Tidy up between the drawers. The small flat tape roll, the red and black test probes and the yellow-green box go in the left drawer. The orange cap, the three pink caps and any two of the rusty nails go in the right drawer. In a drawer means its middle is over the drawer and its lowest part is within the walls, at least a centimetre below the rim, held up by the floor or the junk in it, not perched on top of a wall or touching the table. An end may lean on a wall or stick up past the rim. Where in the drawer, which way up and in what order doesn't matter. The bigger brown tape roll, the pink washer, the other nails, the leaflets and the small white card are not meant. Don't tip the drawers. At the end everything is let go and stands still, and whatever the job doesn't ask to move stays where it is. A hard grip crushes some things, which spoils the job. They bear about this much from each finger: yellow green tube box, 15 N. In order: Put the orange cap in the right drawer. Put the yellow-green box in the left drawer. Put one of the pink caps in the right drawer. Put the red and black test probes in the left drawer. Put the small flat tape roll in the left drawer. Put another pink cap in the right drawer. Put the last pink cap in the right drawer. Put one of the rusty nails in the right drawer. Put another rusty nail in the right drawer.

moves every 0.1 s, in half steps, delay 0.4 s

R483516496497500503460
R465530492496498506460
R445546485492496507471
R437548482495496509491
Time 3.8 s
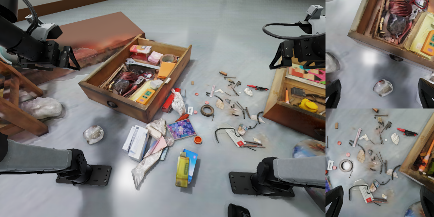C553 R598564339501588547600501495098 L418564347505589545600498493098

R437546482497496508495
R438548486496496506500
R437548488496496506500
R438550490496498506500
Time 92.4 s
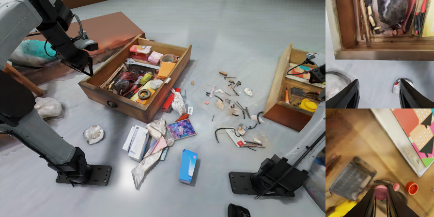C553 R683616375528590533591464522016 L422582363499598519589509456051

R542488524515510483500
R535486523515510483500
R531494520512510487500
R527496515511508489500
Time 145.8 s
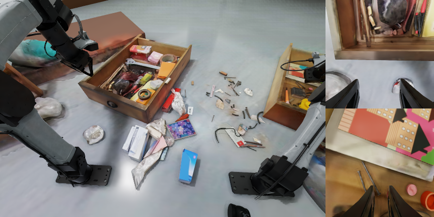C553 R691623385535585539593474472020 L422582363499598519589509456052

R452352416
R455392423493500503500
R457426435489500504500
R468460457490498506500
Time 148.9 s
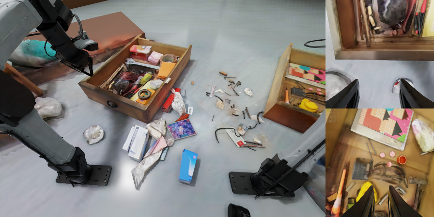C553 R679589367534587535593475473020 L422582363499598519589509456052

done
